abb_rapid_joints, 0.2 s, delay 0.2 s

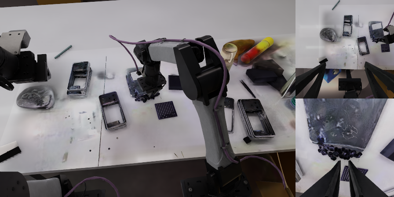R joints 22 127 95 -55 0 4, 397 -71 36, 3 1 -100, 31 -95 0, 17. L joints 13 74 91 -80 6 11, 270 273 320, 47 0 -88, 1 -100 0, 90. Camera -120 1 702, 59 -7 -80, -12 -99 0
T_ROB_R: MoveAbsJ [21.6,127.4,94.6,-55.2,0.2,3.9], vmax, fine, tool0;
T_ROB_R: g_MoveTo 16.9;
T_ROB_L: MoveAbsJ [12.6,73.6,90.9,-79.9,5.7,10.7], vmax, fine, tool0;
T_ROB_L: g_MoveTo 89.6;

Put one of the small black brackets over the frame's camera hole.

T_ROB_R: MoveAbsJ [21.2,129.4,93.6,-52.9,0.2,3.0], vmax, fine, tool0;
T_ROB_R: g_MoveTo 17.2;
